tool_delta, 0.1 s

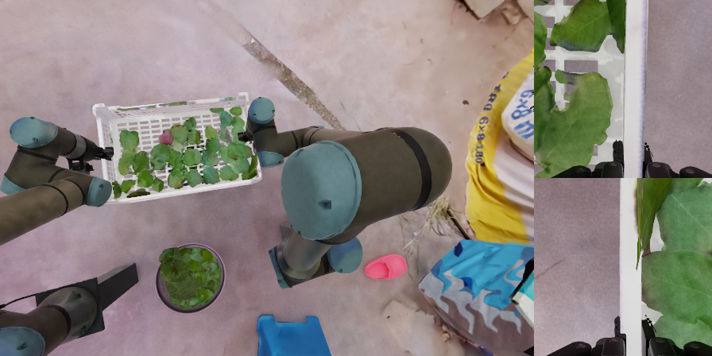R 94 891 282, 1 100 3, -99 2 -17, 14. L -461 901 188, 2 100 3, -98 2 -17, 14. Camera 1195, 17 98 13, 99 -17 0

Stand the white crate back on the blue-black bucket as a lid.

R517496500500500500486 L516497501500500500486
